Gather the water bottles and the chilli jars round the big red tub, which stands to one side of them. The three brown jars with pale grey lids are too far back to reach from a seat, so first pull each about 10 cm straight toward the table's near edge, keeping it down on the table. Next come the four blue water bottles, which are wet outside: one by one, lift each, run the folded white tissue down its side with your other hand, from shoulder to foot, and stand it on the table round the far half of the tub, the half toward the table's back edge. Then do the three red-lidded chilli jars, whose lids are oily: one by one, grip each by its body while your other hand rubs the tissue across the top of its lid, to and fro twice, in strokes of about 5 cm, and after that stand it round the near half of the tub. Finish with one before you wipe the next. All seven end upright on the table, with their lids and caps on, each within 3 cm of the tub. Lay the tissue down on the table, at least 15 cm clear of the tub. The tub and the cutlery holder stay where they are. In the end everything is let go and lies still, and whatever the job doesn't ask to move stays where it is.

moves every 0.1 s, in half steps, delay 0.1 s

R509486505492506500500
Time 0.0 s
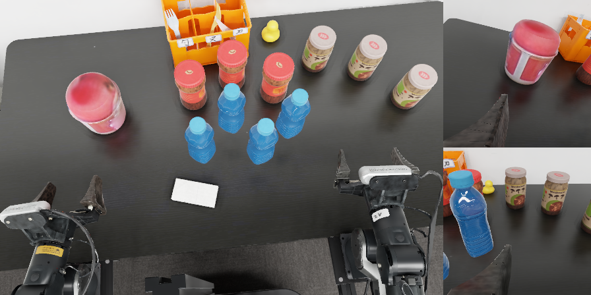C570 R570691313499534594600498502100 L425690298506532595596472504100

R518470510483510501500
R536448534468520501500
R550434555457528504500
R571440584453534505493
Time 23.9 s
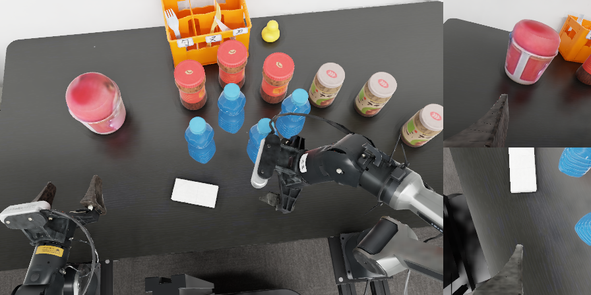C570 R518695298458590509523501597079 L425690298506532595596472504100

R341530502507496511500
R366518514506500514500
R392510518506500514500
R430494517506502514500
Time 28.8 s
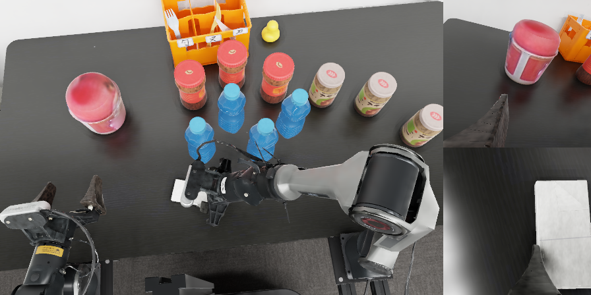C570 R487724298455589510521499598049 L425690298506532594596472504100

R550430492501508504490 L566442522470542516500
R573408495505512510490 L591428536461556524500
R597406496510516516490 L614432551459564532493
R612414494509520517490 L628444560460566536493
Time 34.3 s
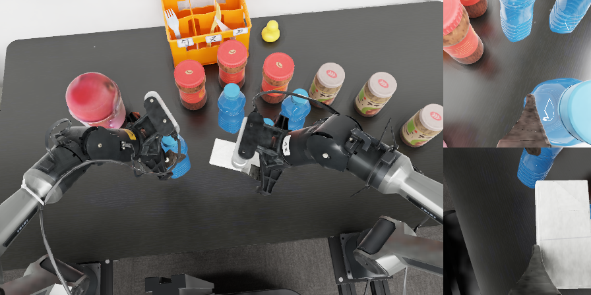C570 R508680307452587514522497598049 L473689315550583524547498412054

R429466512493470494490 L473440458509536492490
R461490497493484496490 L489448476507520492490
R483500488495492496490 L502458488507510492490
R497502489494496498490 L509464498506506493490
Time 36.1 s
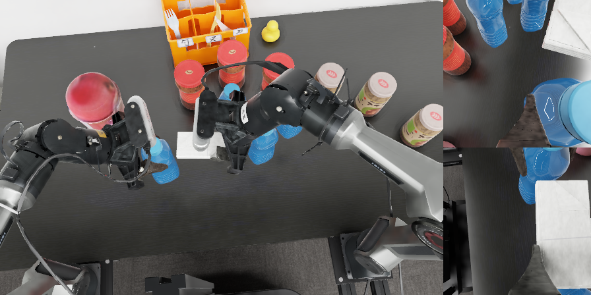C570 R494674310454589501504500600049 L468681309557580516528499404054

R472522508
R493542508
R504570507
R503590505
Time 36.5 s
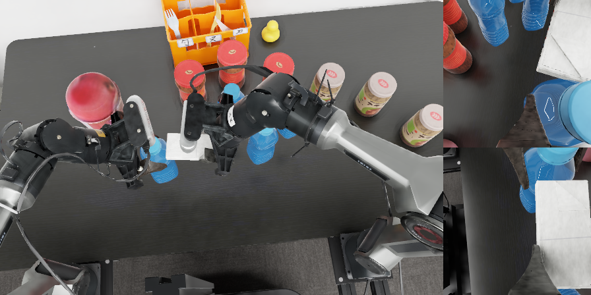C570 R490678310454589502504500600049 L468681309557581517529500404054

R498598506 L505498497
R496600505 L503498497
R494596507
R493594508
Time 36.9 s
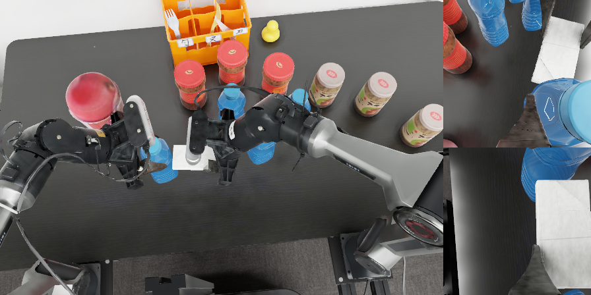C570 R491692310455589501504501600049 L468681309557580517529499404054

R496576507
R496562507
R515542507
R534534506
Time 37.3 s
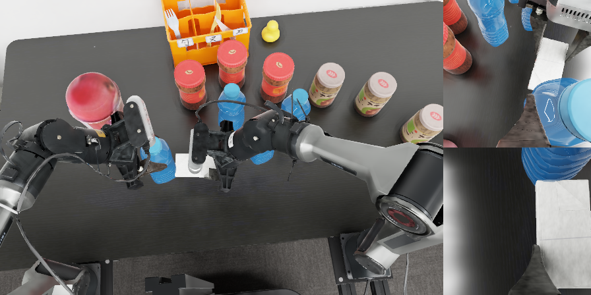C570 R490706310454589501503501600049 L468681309557581517529500404054

R532520505
R520508504
R507496504 L498504501
R503496505
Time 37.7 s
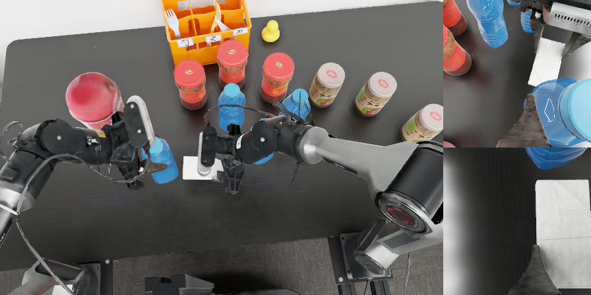C570 R494710310454589501504501600049 L468680309558580517528500404054

R505496504
R505496504
R503498503
hold
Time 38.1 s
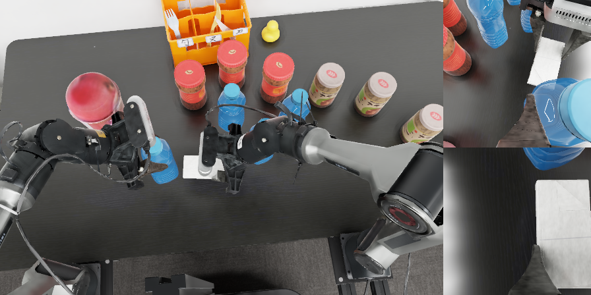C570 R494710310453588502504500600049 L468680309558580517528500404054

hold
hold
hold
R520490477 L496492528499492502490
R537482455 L494482555499486502490
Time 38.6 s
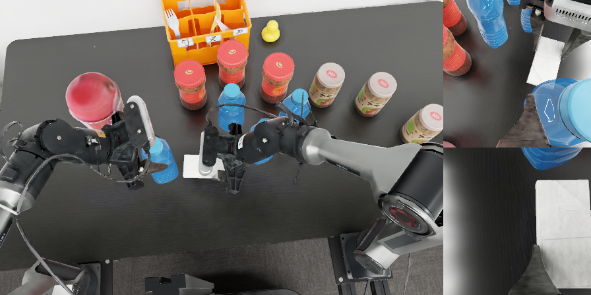C570 R495710310453588503504499600049 L468680309557580517529500404054

R565462417499508502490 L485464604500464500490
R585448392499514504490 L477450639501446498490
R590432389498520506490 L463442662503428497490
R588424397498522506490 L454440672505418497490
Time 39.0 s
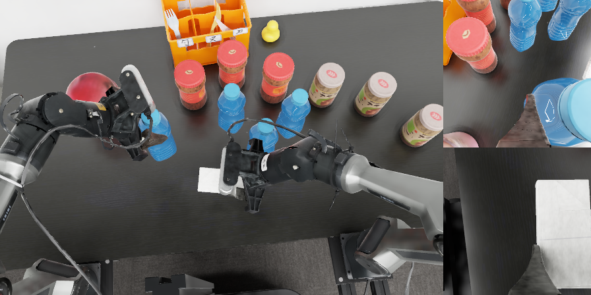C570 R505702298450586506510499599049 L467675325553581526545499411054

R584414408497518503490 L436442671505412497490
R584410417498514499490 L424444669505410497490
R572426436499504496490 L402450658505408497490
R555438456499498496490 L385452651507406498490
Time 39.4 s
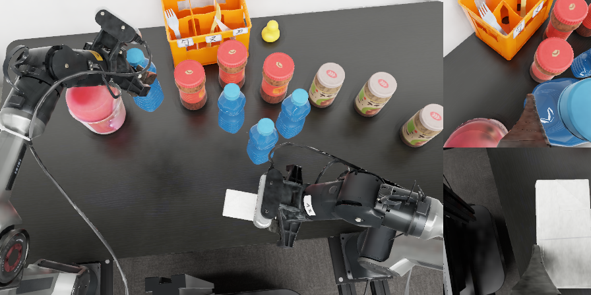C570 R518687282447584510518500598049 L458668351536581546581498441054

R533464481 L364466632509408498490
R516482490 L350480616509410498490
R505492497 L345522583508422500490
R502496501 L349558559508432500490
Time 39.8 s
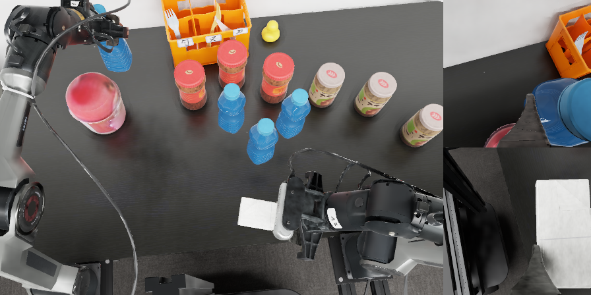C570 R523681278447584509517500599049 L438666372510581558599498487054

R501494502 L370590528508452502490
R499494502 L393608507510466503490
R499496502 L422598495510480503490
L444580491511488503490
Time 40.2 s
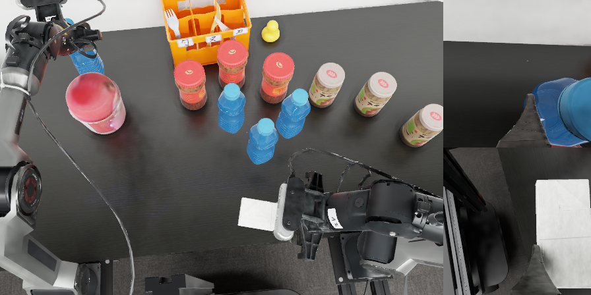C570 R523681278447584509517500599049 L418684374493582557599498515054

L461550497511494503490
L473532500513496504490
L480518504513498504490
L482512503511498503490
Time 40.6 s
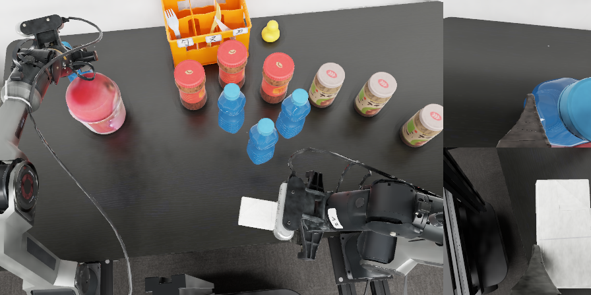C570 R523680278447584510517500599049 L413696371490582557598498520054

L488502507510500503490
L489500503505500504490
L491500502
L492500500
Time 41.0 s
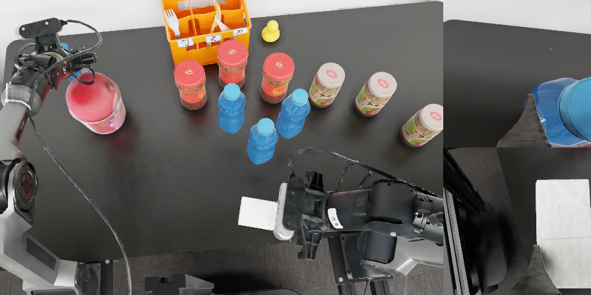C570 R523680278447584510517500599049 L412696372489580559598497521054

L492500500
L494500500
L494500500
L494500500
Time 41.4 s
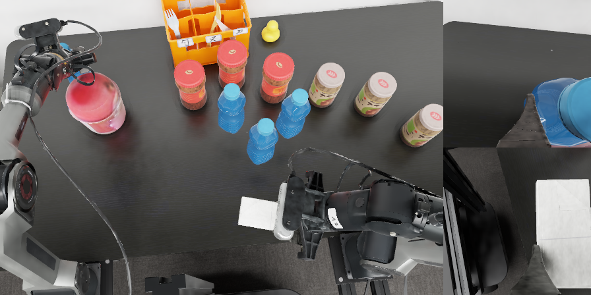C570 R523680278447584510517500599049 L411697372489579560598498521054

L496500499
hold
hold
hold
